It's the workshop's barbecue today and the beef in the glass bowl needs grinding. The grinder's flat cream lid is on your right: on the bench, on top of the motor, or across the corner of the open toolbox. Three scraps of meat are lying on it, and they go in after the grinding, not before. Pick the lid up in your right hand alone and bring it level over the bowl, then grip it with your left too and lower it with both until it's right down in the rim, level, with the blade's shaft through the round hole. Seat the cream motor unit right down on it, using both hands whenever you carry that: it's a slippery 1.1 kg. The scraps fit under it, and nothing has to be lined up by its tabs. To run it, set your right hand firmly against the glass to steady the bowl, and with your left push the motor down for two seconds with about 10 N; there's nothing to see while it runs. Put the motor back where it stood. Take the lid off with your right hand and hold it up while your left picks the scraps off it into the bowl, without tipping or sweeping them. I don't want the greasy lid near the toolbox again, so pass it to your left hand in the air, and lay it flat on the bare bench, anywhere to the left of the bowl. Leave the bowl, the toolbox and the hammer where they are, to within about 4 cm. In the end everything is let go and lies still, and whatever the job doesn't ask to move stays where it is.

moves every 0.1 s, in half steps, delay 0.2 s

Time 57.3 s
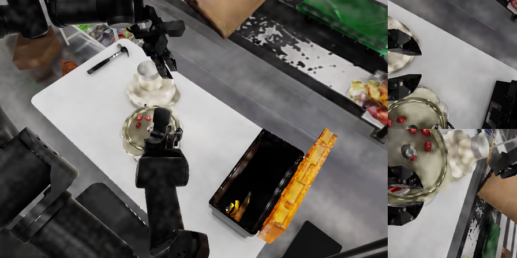C558 R478714385518564574597500476024e480641259 L474692433533594491472500404036e379620420

R499504498500500500475
R499506498500498500484
R499504498498498500494
R499504498498500500494
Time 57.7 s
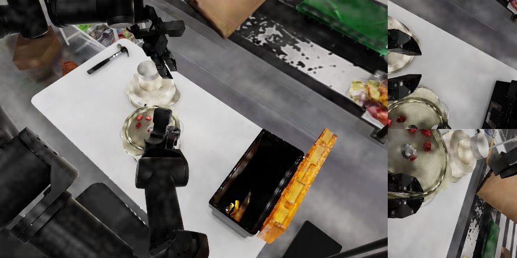C558 R478714385518564575597500477006e480641259 L474692433533594491472500404036e379620420

R497504497498500500494
R497504497
R499504498
R499504498
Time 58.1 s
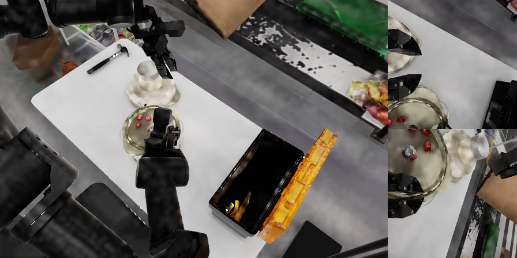C558 R478714385518564575597500477006e480641259 L474692433533594491472500404036e379620420

R499504498
R499504498
R499504498
R499490498
R499478498
R501454502
R502436509
R528442538504496499494
R552456563504494499494
